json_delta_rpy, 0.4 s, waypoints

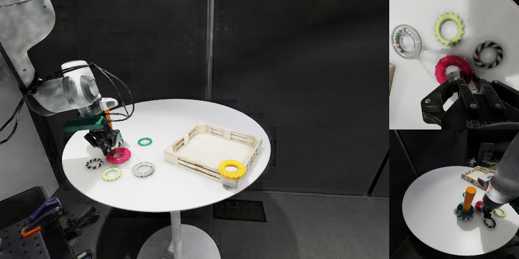R 436 260 29, 9 -14 -99, -65 74 -17, 27. Camera 189 -478 520, 61 63 -48, 72 -69 0

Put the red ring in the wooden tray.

{"arm": {"position": {"x": 10.1, "y": 4.8, "z": -8.9}, "rotation": {"roll": 0.4, "pitch": -1.3, "yaw": 1.0}, "grip": 0.00}}
